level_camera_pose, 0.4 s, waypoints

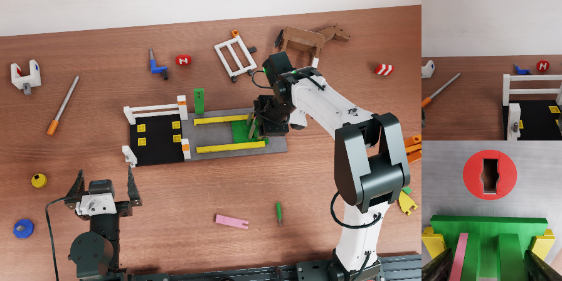R 144 871 345, -26 97 -4, 12 -1 -99, 53. L -213 724 178, -11 10 99, 99 4 10, 96. Camera 910, 1 94 33, 100 -1 0
R536718336474597496512499401053 L447681295489510599599504510096

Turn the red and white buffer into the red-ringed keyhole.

R548712340474597500517505402066
